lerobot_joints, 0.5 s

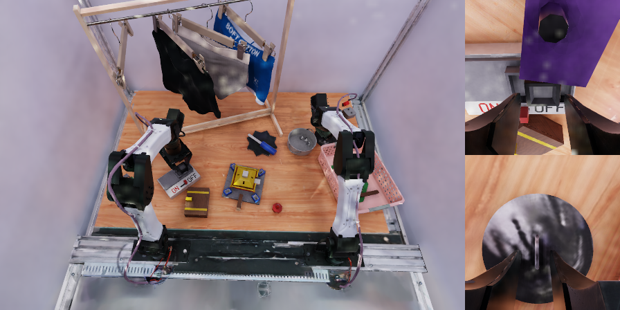R joints 3 131 102 -39 41 59, 505 -367 27, 31 -64 -71, -90 -44 0, 29. L joints -7 101 74 -56 -7 -47, 318 263 64, 12 10 -99, 65 -76 0, 44. Camera -165 40 956, 51 2 -86, 2 -100 -1
{"right_j1.pos": 3.3, "right_j2.pos": 131.1, "right_j3.pos": 101.8, "right_j4.pos": -39.1, "right_j5.pos": 40.8, "right_j6.pos": 59.1, "right_grip.pos": 33, "left_j1.pos": -6.7, "left_j2.pos": 101.4, "left_j3.pos": 73.8, "left_j4.pos": -55.9, "left_j5.pos": -7.1, "left_j6.pos": -46.9, "left_grip.pos": 51}

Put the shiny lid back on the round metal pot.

{"right_j1.pos": 3.3, "right_j2.pos": 131.2, "right_j3.pos": 102.1, "right_j4.pos": -39.3, "right_j5.pos": 40.9, "right_j6.pos": 59.0, "right_grip.pos": 0, "left_j1.pos": -6.7, "left_j2.pos": 98.3, "left_j3.pos": 79.7, "left_j4.pos": -64.2, "left_j5.pos": -6.8, "left_j6.pos": -45.0, "left_grip.pos": 50}
